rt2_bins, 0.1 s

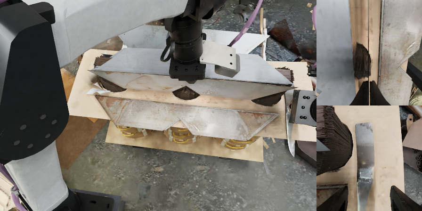R 280 -265 56, 43 -4 -90, -4 -100 3, 45. L 308 -8 95, -6 -13 -99, -100 -1 7, 1. Camera 48 -4 542, 38 13 -92, 14 -99 -8

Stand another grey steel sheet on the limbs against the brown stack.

0 128 128 128 128 128 127 128 128 128 128 128 128 128 255
